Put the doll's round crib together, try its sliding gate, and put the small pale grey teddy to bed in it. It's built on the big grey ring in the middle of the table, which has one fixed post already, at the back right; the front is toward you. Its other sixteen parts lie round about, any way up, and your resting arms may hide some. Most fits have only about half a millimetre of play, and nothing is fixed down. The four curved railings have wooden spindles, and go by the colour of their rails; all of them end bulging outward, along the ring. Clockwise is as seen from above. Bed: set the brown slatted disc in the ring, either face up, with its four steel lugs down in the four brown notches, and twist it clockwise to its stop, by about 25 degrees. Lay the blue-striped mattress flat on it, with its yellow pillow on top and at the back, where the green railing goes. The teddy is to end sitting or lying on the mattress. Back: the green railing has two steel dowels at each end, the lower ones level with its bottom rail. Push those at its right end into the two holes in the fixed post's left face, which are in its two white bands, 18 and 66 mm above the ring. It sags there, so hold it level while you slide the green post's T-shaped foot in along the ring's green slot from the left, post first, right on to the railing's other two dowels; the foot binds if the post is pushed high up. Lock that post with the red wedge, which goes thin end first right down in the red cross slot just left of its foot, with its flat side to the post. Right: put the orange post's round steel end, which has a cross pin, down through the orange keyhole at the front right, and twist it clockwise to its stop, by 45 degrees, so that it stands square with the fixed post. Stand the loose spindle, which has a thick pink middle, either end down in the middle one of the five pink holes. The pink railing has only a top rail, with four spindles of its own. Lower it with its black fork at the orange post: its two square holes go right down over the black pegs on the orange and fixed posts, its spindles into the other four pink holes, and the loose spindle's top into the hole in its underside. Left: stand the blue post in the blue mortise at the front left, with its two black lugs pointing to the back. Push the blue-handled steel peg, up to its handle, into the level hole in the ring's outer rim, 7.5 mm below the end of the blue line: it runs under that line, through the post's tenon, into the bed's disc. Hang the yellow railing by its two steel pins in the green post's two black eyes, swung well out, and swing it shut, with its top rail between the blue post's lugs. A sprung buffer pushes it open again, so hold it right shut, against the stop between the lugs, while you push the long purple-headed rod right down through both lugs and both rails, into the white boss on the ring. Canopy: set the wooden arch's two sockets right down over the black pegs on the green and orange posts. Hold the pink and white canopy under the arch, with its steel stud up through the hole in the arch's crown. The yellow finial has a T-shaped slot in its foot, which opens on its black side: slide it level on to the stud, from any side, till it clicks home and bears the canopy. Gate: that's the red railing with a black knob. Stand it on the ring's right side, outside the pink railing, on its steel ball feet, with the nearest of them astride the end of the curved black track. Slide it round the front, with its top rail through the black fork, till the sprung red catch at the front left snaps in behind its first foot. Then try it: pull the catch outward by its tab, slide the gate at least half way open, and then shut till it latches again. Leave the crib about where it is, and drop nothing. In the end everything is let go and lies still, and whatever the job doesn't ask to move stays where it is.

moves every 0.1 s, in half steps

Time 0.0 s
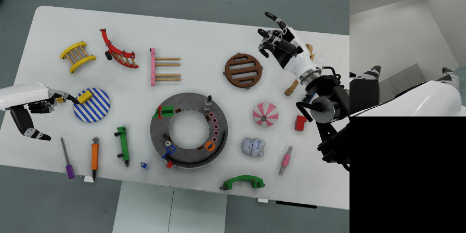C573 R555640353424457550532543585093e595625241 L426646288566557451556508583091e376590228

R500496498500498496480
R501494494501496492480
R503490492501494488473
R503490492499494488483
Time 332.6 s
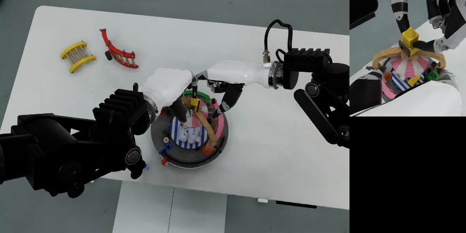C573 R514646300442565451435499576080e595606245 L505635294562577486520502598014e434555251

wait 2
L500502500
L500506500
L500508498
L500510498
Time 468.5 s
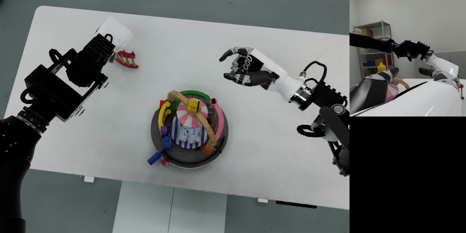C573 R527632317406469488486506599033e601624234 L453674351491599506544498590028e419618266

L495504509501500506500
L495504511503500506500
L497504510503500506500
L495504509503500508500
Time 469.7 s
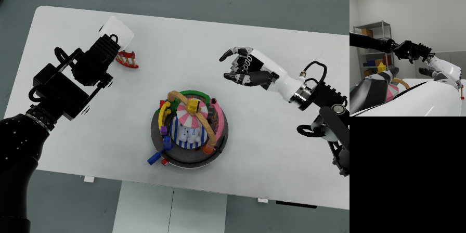C573 R527632317406469488486506599033e601624234 L453676353485598508545500589028e422618267

hold
hold
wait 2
L500506500
L500510500
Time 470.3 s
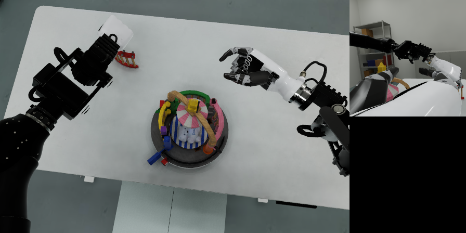C573 R527632317406469488486506599034e601624234 L452676353485598509545499589028e422619267

L500514498
L498516498
L498516498
L498514498
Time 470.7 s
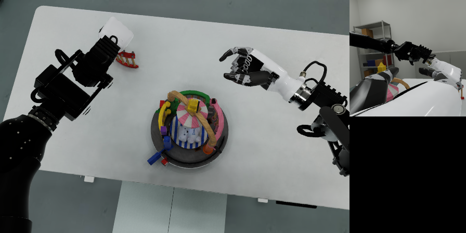C573 R527632317406469488486506599034e601624234 L452678353485598509545499589028e423619267

L500514498
L500510498e504492504
L500512496e502492504
L498500504
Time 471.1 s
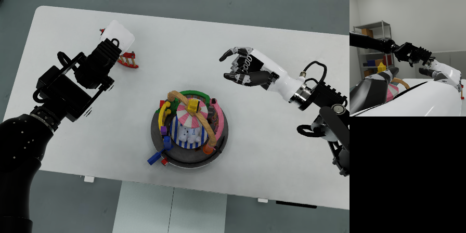C573 R527632317406469488486506599034e601624234 L452680353485599508545500589028e424619267

L496506502
L498510500
L500512500
L498510498
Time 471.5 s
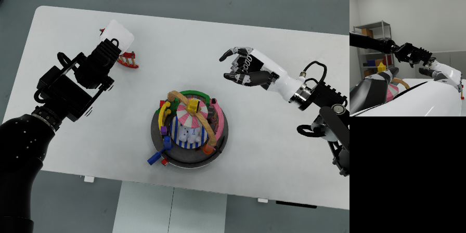C573 R527632317406469488486506599034e601624234 L452681354485598509545499589028e424619267

L498510498
L498510498
L498510498498502500469
L500506498498502500469
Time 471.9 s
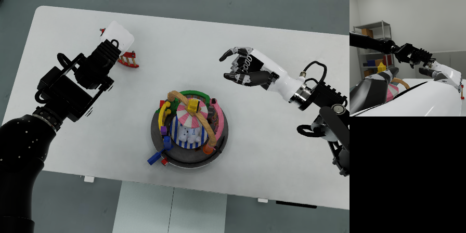C573 R527632317406469488486506599034e601624234 L452682354485599508546499589012e425620267

L498504498498500502491
L500502498500500502492
L500504498500500500492
L498504498
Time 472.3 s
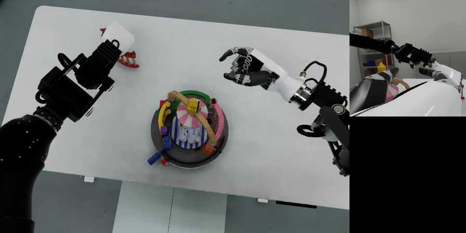C573 R527632317406469488486506599034e601624234 L452682354485598508546499589012e425620267

L498504498
hold
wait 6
L501476494502500496492
L505452489503500492492
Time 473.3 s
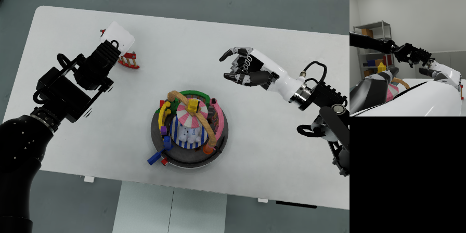C573 R527632317406469488486506599034e601624234 L453680352487599508546499589012e422619267

L509442487508502479492
L512450483513504469492
L510460475513504467492
L509464471513504467492
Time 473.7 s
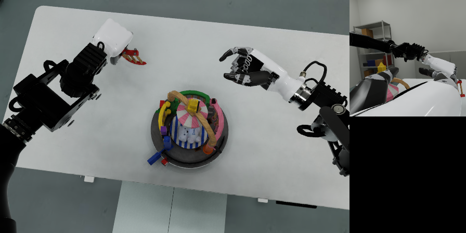C573 R527632317406469488486506599034e601624234 L457671348509598516546482587012e409619262

L511462473513504467492
L511466471513504467492
L511464473513502467492
L513466471511502467492
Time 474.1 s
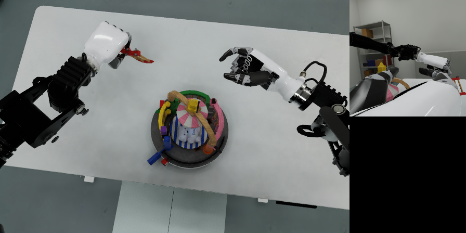C573 R527632317406469488486506599034e601624234 L460664342534591524542463583012e400622256

L515466470511504465492
L515466470513504465492
L515468470513504467492
L517468470511504467492
